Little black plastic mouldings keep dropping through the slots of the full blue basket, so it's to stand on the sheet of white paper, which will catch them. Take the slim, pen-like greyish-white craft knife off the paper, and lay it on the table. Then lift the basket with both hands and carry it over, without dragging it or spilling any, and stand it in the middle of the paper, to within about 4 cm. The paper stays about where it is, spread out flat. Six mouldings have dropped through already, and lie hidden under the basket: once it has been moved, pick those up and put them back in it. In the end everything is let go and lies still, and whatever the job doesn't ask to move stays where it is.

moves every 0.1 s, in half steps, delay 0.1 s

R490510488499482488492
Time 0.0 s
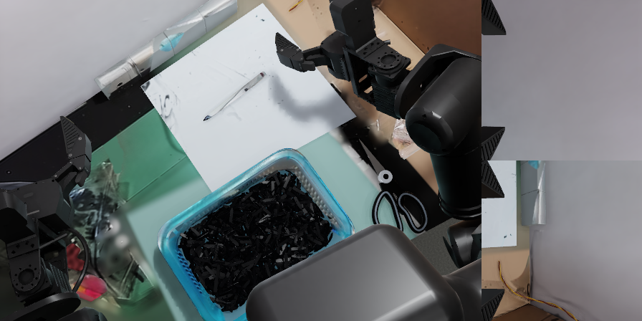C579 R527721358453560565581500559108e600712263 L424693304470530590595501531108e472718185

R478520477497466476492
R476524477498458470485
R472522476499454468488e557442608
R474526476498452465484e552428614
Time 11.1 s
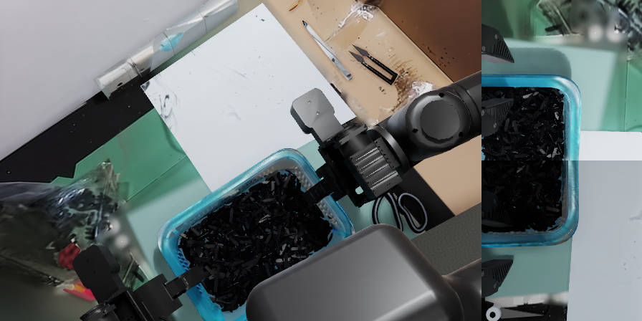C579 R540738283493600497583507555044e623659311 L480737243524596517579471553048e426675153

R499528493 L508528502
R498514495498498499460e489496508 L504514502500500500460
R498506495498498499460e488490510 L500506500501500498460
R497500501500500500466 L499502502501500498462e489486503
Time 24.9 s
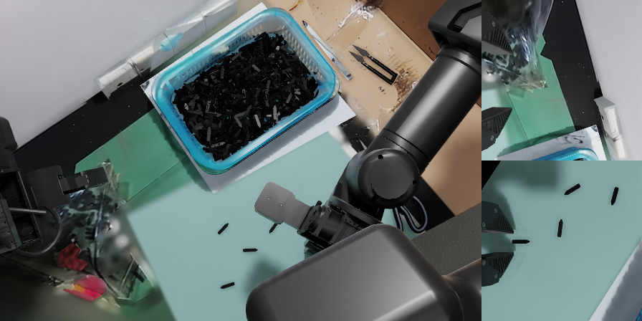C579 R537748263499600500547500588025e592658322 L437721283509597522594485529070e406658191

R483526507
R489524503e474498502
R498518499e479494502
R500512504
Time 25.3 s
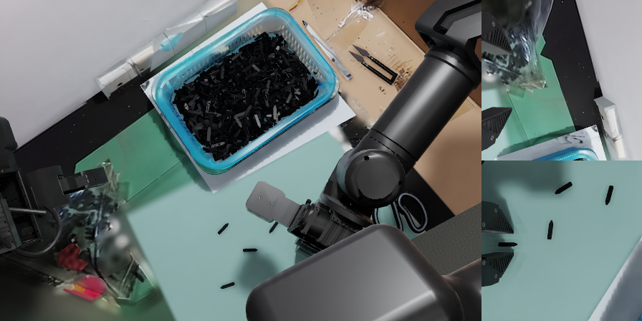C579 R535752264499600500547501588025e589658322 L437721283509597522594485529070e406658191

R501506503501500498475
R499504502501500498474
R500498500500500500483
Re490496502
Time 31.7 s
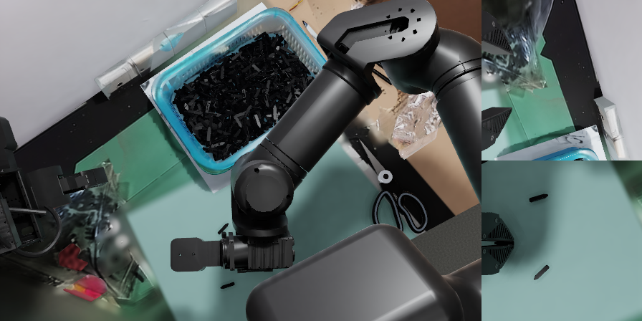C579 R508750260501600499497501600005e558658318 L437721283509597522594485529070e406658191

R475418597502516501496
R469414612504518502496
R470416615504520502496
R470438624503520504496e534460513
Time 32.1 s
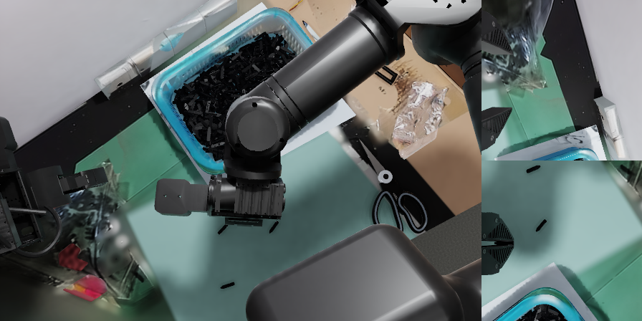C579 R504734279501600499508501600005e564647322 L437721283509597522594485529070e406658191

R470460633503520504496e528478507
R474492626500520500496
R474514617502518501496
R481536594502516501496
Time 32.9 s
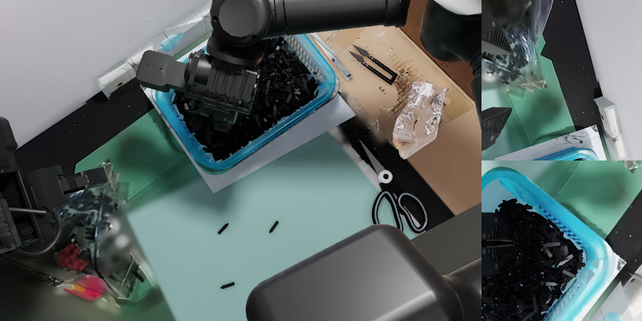C579 R496740317500600499528501596005e566648322 L437721283509597522594485529070e406658191

R498508504
hold
hold
hold
R499498502500500500522
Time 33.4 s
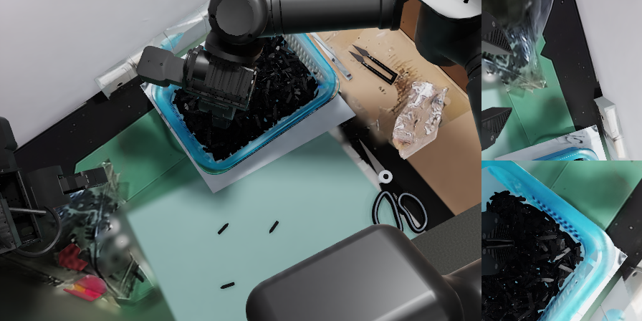C579 R496741317500600499529501596005e565650322 L437721283509597522594485529070e406658191

R499498502500500500522
R501474480501494503518
R503450459501486503507
R504436426501478507500
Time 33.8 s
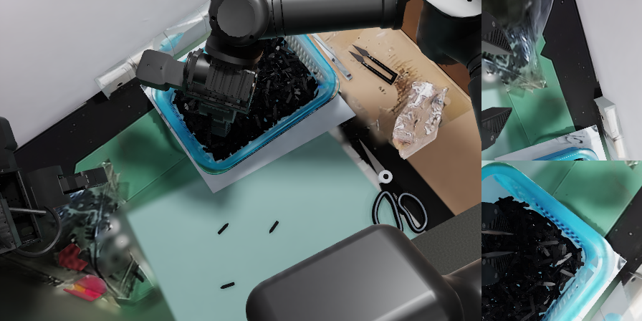C579 R496737312499600499525501597025e566648322 L437721283509597522594485529070e406658191

R505434402502472510500
R510462379500470509500
R510488370500470509500
R513518365499470506500
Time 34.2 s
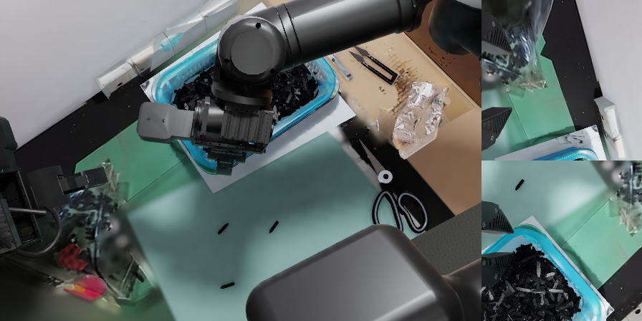C579 R497728290493600499505501600025e567646323 L437721283509597522594485529070e406658191

R512532362499470506500
R513548365499470506500
R514556368498470508500e460578473
R516560369499472506500e457584465
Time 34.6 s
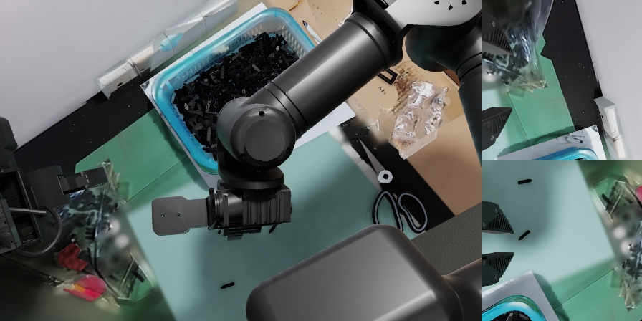C579 R498736264487599499485499599025e560655319 L437721283509597522594485529070e406658191

R517560367497472505500
R513548392497476505500
R512536419496482503500
R508518459500492500500
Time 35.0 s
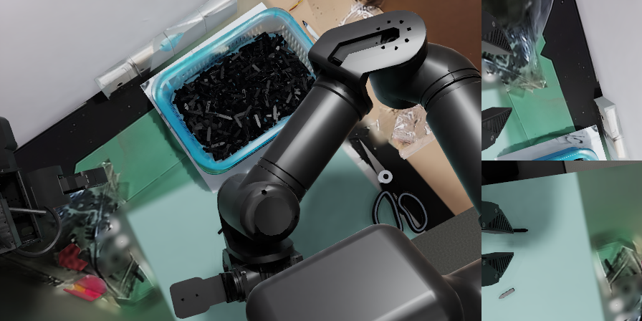C579 R500746243483598495469500595025e553667313 L437721283509597522594485529070e406658191

R506508485
hold
hold
hold
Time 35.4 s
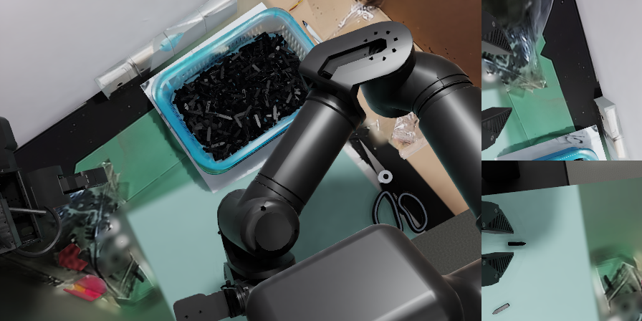C579 R501747241484599495468499595025e551669311 L437721283509597522594485529070e406658191

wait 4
R487510498497498501500
R476522494
R479524496
R489524495
R498518499e505526489
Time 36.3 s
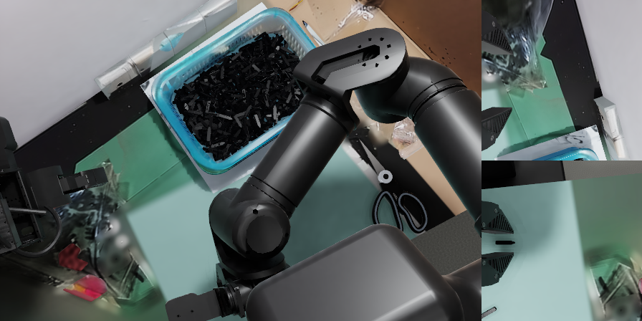C579 R497751241483598494468500595025e550671309 L437721283509597522594485529070e406658191

R501512498e509526491
R501506498498500499475
R502504501498500499474
R504504502499500497482
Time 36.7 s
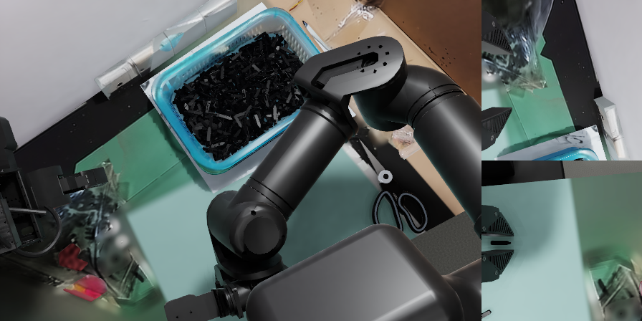C579 R496752240482598494467500594005e551674308 L437721283509597522594485529070e406658191

R506504501
R506504501e505508498
R507504499e505510498
R507504499
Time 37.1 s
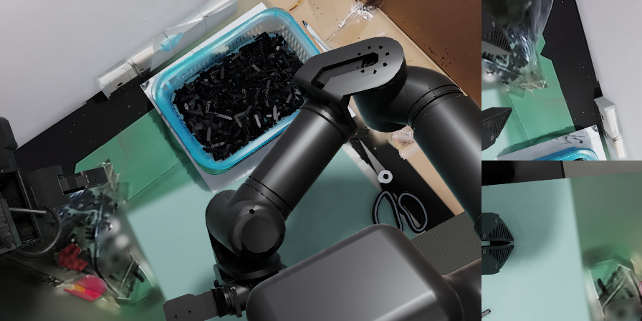C579 R496752240483598494467500594005e551674308 L437721283509597522594485529070e406658191

R506504501
R506504501
R506504501
R510490528499502497496
R515476555500504496496
R512454591502510496496
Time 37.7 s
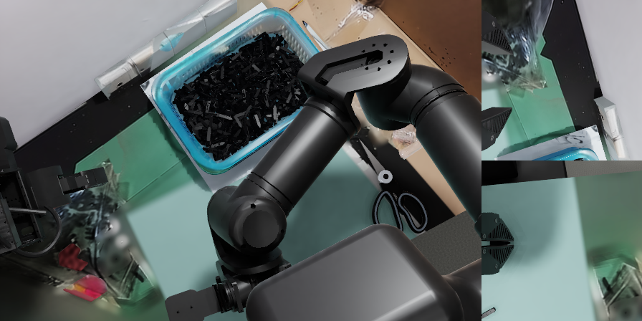C579 R498750245485599494468501595005e554671311 L437721283509597522594485529070e406658191

R511440611503512495496
R510434624505512496496
R509432626505512496496e554438539
R512436630503512495496
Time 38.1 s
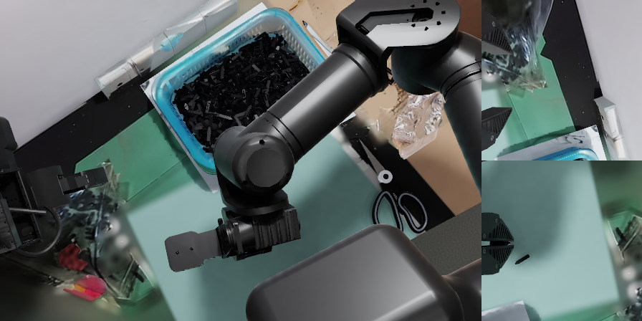C579 R502738267490599496475502597005e563660319 L437721283509597522594485529070e406658191

R510438629503514495496
R513454633503514495496
R513468637503514495496
R516490636504514493496
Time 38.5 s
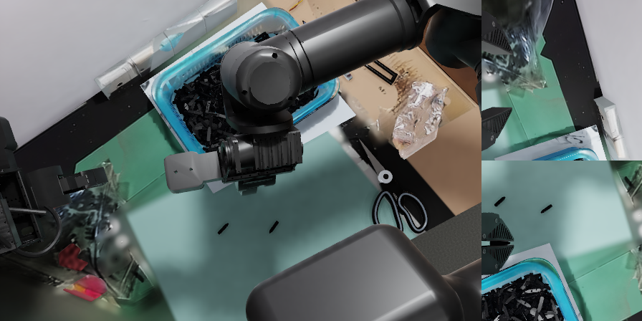C579 R505730293495600497483502598005e571652323 L437721283509597522594485529070e406658191

R516504632503514495496e522486505
R515528602501512494496e515504501
R512540582505512496496
R508552545500508496496
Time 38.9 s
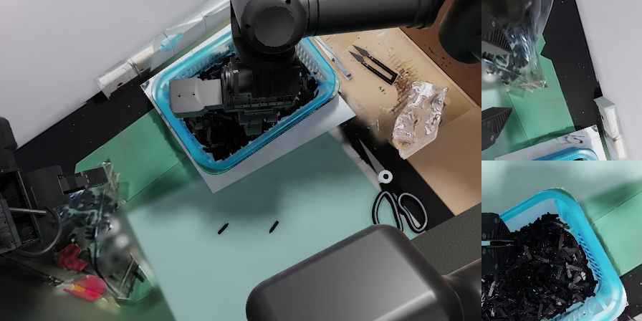C579 R508735315499600500491500600005e575652323 L437721283509597522594485529070e406658191

R507554526497506496496e499516497
R502530510
R504510502
hold
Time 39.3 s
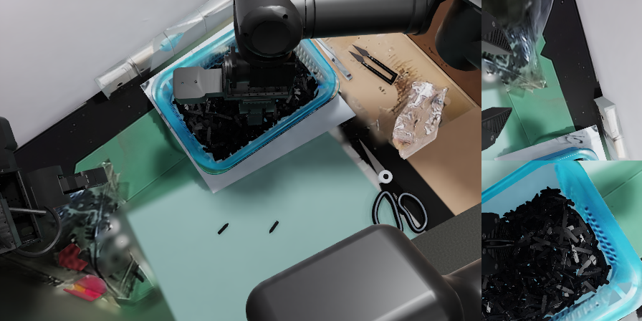C579 R509742319500600499494501600005e575655323 L437721283509597522594485529070e406658191

hold
R500498500500500500522
R500496500500500500522
R497470489500490500518
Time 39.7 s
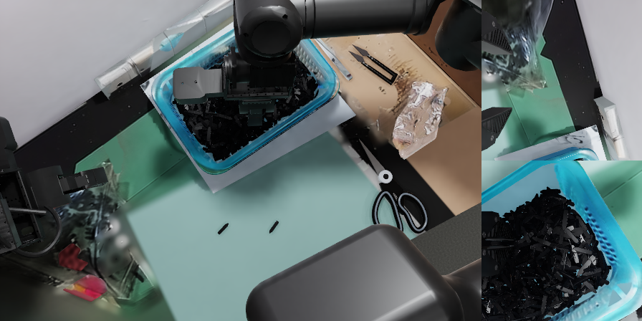C579 R509742318500600499494501600013e575654323 L437721283509597522594485529070e406658191

R495446479501480503507e500442509
R481432445499468506500e494432508
R484430426502458505500
R478458394500456504500
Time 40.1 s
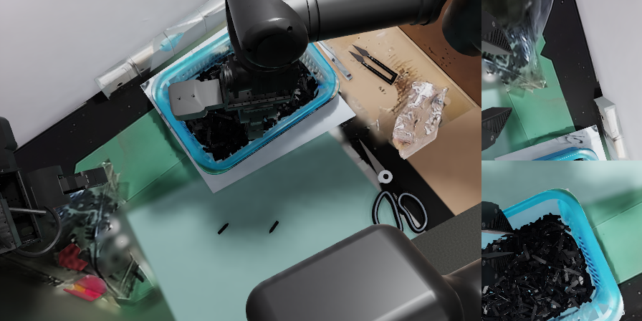C579 R507730308499600498473502596025e572646324 L437721283509597522594485529070e406658191

R472482380499458506500
R474516376498456504500e444488487
R475536382498456504500e437498483
R482562399500456504500
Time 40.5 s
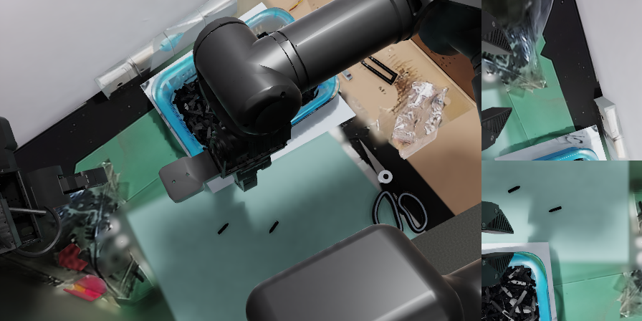C579 R500731284495600496445501584025e563645321 L437721283509597522594485529070e406658191

R485584411498458504500
R494578427497468501500
R500558444497476501500e471502487
R500530473498488499500e482482495
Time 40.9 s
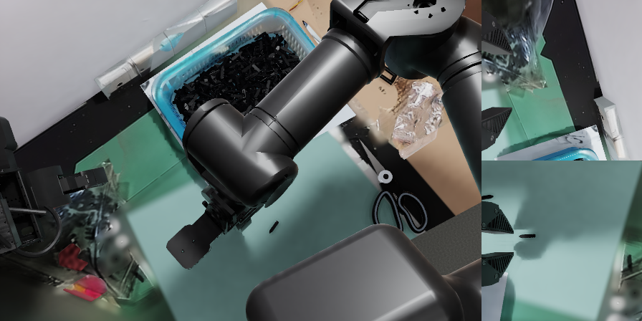C579 R497746269493600493427500569025e555652318 L437721283509597522594485529070e406658191

R504508500
R500500504
hold
hold
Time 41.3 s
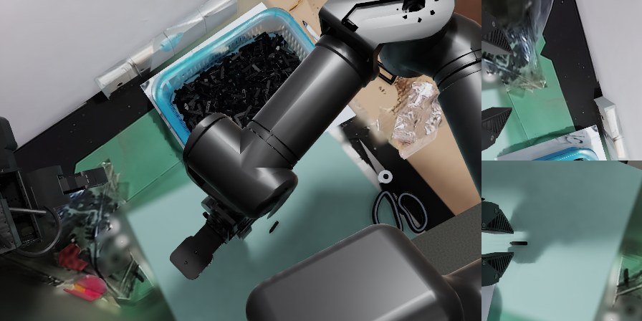C579 R498747269495600494426500568025e553651317 L437721283509597522594485529070e406658191

R492510494
R482522482499502502500
R487526482
R495526488e486500493
R498518495e488490496
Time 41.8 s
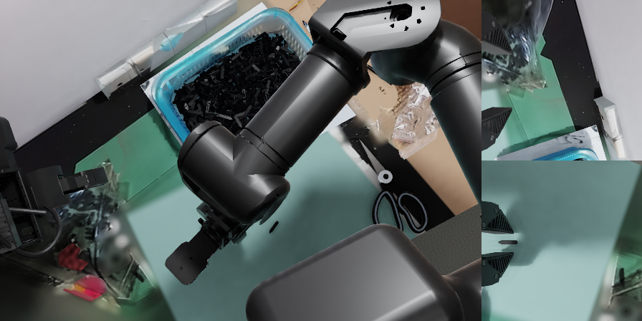C579 R495751266493600493427500568025e551652316 L437721283509597522594485529070e406658191

R501512503
R501506503500502500475
R500502500500502500475
R503502499500500500483
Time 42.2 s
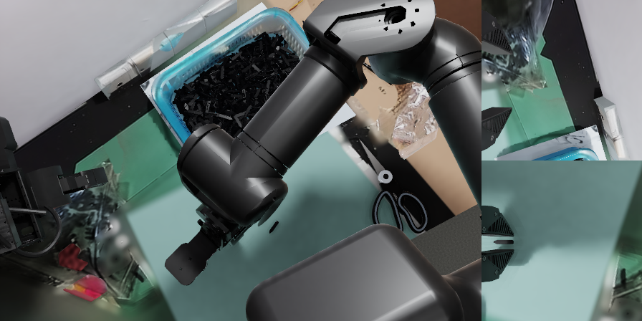C579 R495752267493600494427499569005e550651316 L437721283509597522594485529070e406658191

R504502497
R504502497
R504502497
R504502497
R504502497
R504502497
R504502497
R507478513499504497496
R508452529500510496496
R499416554503516499496
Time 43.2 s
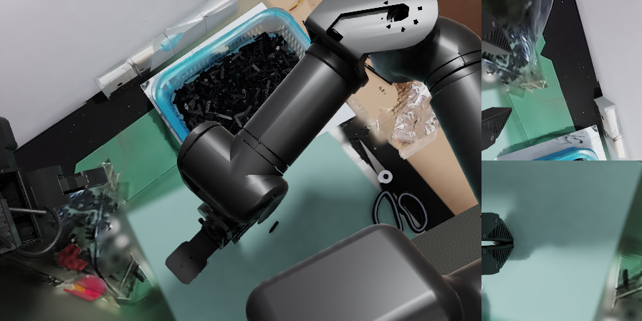C579 R497748269496600494429501571005e552648317 L437721283509597522594485529070e406658191

R499396567504518500496
R501404590505520498496e540408518
R502422606504522497496e548410516
R509456628505522498496
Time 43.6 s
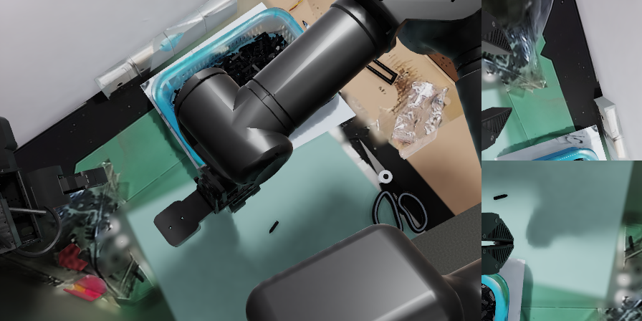C579 R498731284498600495439502579005e558636320 L437721283509597522594485529070e406658191

R512484634505522498496
R518512615505520496496
R513524601504518497496e527488505
R515538580502516496496e516498504
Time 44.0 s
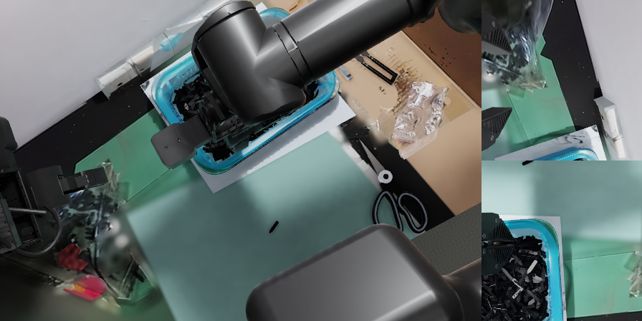C579 R499730305499600498449501586005e566631322 L437721283509597522594485529070e406658191

R514546577502516496496
R512548556499512497496
R512546547501510498496
R508526524501506498496
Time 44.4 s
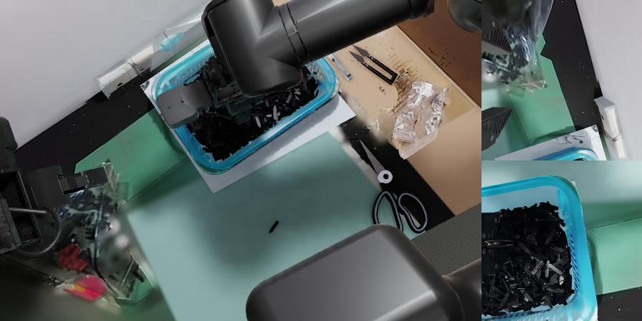C579 R501740320500600500458500591005e568632323 L437721283509597522594485529070e406658191

R506510505
hold
hold
hold
R498500499500500500522
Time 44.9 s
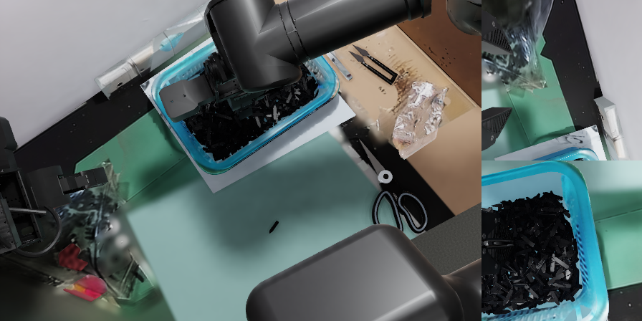C579 R502741321501600500459500591005e568634323 L437721283509597522594485529070e406658191

R498498499500500500522
R505476482500494500518
R513454466500488500507
R520438438499478502500
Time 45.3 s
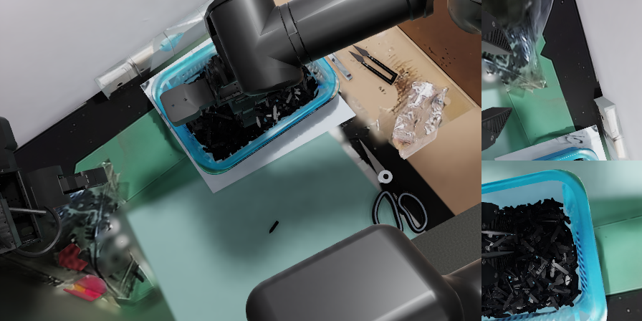C579 R504737317501600500455501589025e570631323 L437721283509597522594485529070e406658191

R529434416499472502500
R538460396501470503500
R541486389501470503500
R545524386498468499500
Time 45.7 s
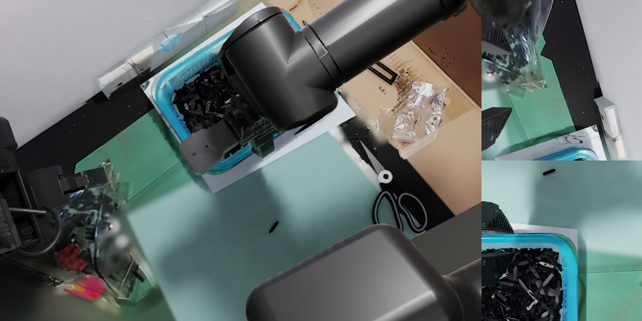C579 R511729297500600500438500579025e571627323 L437721283509597522594485529070e406658191

R540548392500468500500
R540568395498470499500e453538496
R540578399496472498500e446546491
R537564424497478496500
